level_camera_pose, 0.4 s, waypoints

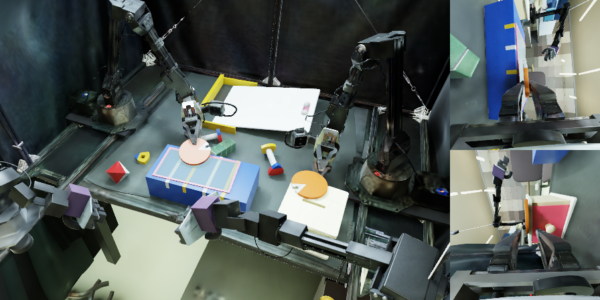R 260 688 640, -43 0 -90, 1 100 0, 33. L -96 691 764, 21 18 -96, -6 -98 -20, 7. Camera 800, 0 68 73, 100 0 0
R565672410457500410501600500033 L476673441521518404494402480007

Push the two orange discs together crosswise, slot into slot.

R563672406458500409501600500032 L476673441520518404493402480000
